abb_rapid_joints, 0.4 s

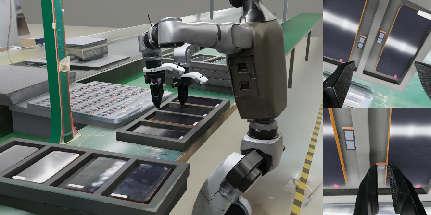R joints -83 -35 83 21 -21 -45 65, 261 -55 44, -4 1 -100, -15 99 1, 13. L joints -90 83 -91 -10 -5 -29 -73, 210 178 110, -13 -7 -99, -47 88 0, 80. Camera -429 1175 451, 51 -81 -29, -84 -54 0
T_ROB_R: MoveAbsJ [-82.8,-34.7,82.9,20.5,-21.4,-44.9,64.7], vmax, fine, tool0;
T_ROB_R: g_MoveTo 12.6;
T_ROB_L: MoveAbsJ [-89.7,83.1,-91.5,-10.3,-4.8,-29.3,-73.5], vmax, fine, tool0;
T_ROB_L: g_MoveTo 80.0;

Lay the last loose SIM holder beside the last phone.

T_ROB_R: MoveAbsJ [-82.2,-34.6,83.4,21.0,-22.4,-45.1,64.2], vmax, fine, tool0;
T_ROB_R: g_MoveTo 27.6;
